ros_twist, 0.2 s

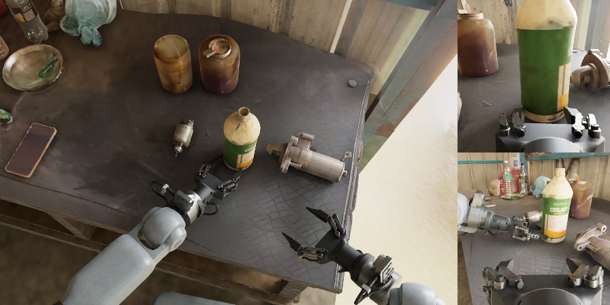R 427 -140 92, 53 77 -35, 82 -57 0, 89. L 581 47 23, 86 -38 -33, -41 -91 0, 64. Camera 118 -34 1008, 45 8 -89, 19 -98 0

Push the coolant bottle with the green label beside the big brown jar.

right_twist: {linear: {x: 0.000, y: 0.000, z: 0.000}, angular: {x: 0.00, y: 0.00, z: 0.00}}
right_gripper: {position: 0.089}
left_twist: {linear: {x: 0.073, y: 0.011, z: 0.004}, angular: {x: -0.02, y: 0.03, z: -0.05}}
left_gripper: {position: 0.064}
